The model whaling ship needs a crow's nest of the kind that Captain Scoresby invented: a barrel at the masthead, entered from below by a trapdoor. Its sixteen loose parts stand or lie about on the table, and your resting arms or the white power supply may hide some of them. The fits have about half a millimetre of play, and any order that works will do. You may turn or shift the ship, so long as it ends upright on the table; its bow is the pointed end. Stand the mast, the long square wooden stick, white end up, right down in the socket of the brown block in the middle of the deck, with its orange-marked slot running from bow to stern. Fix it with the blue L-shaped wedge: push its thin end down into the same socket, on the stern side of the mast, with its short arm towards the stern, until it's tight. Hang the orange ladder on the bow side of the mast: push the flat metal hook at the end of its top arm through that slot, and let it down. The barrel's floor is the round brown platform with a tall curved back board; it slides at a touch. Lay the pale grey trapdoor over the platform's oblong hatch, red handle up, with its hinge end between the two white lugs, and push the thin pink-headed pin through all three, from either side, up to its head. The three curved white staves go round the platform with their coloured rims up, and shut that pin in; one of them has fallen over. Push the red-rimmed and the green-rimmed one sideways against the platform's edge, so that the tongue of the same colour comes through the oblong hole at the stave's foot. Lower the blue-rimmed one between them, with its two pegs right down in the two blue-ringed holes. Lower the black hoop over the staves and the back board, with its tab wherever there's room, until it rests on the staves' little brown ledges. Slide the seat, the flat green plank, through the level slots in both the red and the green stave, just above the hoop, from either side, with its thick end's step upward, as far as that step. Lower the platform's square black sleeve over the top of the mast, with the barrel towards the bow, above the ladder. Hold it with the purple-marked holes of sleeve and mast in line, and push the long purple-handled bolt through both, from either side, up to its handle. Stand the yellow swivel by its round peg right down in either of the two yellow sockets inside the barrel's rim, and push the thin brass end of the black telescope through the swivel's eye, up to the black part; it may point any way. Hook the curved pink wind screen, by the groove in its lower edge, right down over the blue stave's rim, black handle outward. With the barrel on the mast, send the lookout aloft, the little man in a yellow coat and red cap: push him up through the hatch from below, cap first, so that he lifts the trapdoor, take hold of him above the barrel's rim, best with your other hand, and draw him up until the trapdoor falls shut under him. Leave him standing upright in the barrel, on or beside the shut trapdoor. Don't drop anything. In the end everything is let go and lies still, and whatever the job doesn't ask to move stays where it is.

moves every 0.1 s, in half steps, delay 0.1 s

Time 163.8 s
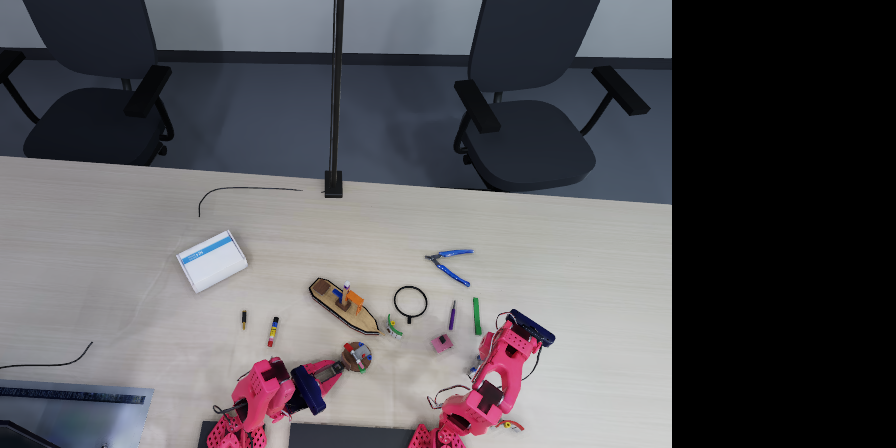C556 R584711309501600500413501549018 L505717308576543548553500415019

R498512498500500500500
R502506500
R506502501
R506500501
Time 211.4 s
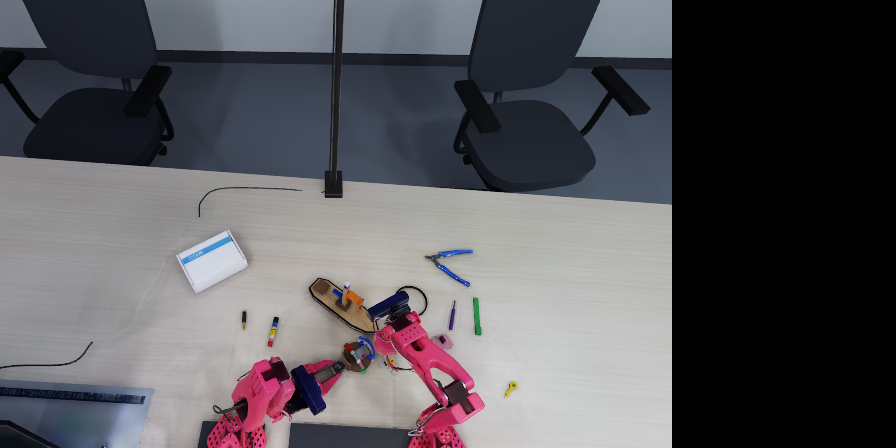C556 R533712313501600501400501495017 L505717308576543548553500415019

R500506500
R504500499500500500500
R504498501
R504500499
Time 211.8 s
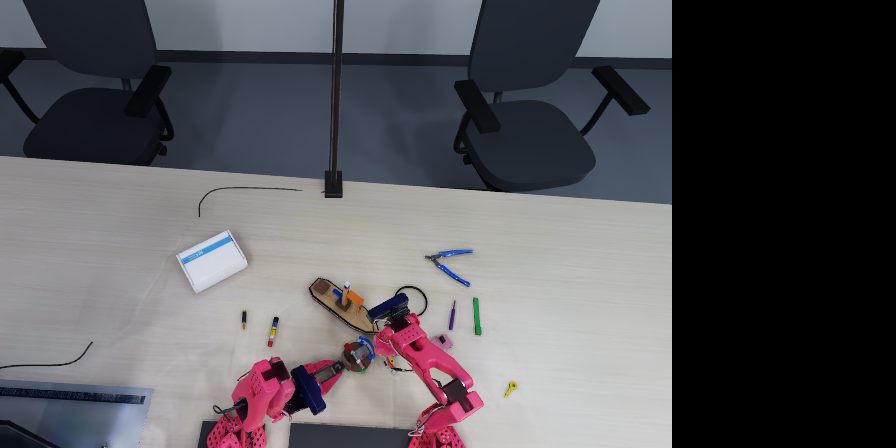C556 R534713313502600500400502495017 L505717308576543548553500415019

hold
hold
hold
hold
R500500500500500500483
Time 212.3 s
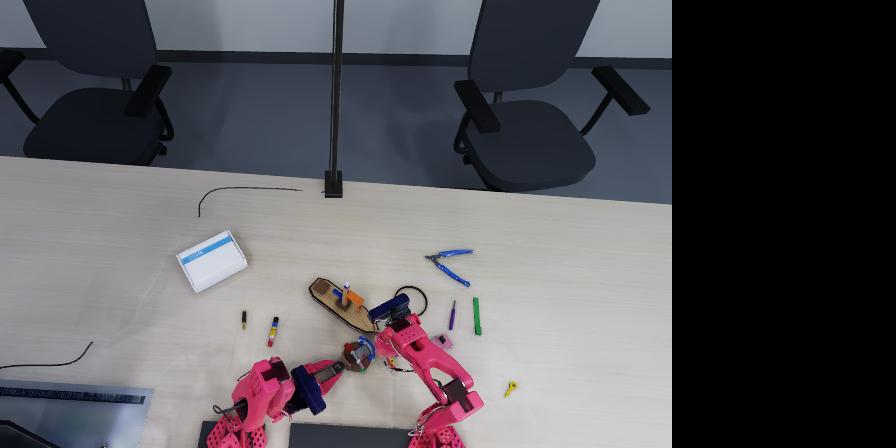C556 R534713313502600500400502495013 L505717308576543548553500415019

R500500500500500500483
R500500500500500500493
hold
hold
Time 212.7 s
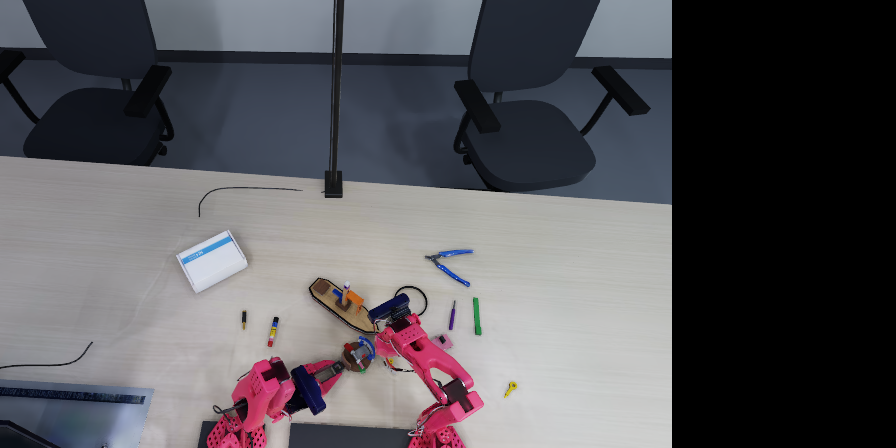C556 R534713313502600500400502495003 L505717308576543548553500415019

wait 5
R500492500
R500484502
R498476500502494500498
R496472499502486502498
R496486499502478500498
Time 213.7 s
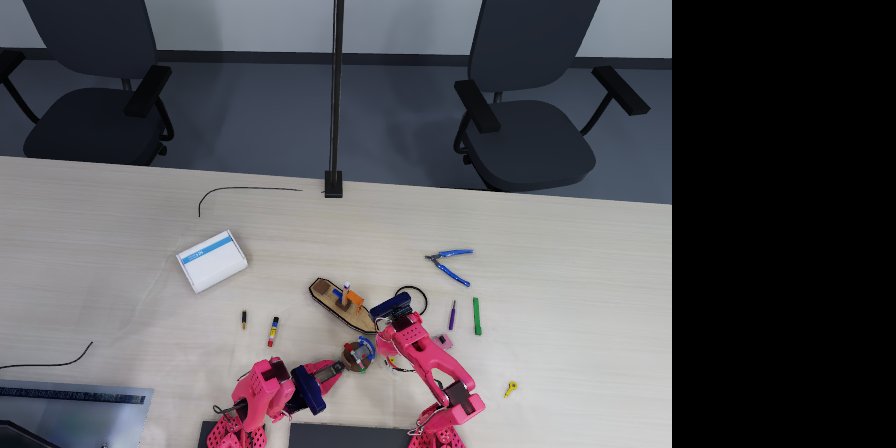C556 R534710313501600500400501491003 L505717308576543548553500415019

R493500497500474500498
R495510497500484500498
R497514496500492500498
R497516496
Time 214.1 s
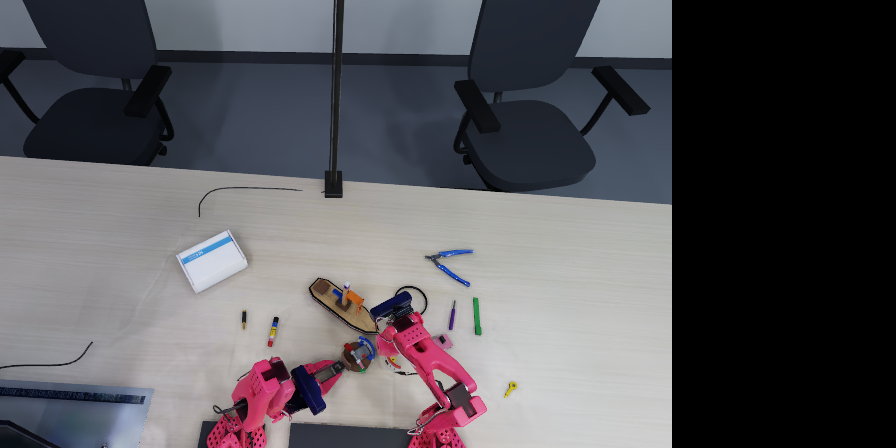C556 R534711313501600501402501481003 L505717308576543548553500415019

R497514496498496498498
R497510496
R497510496
R497512496
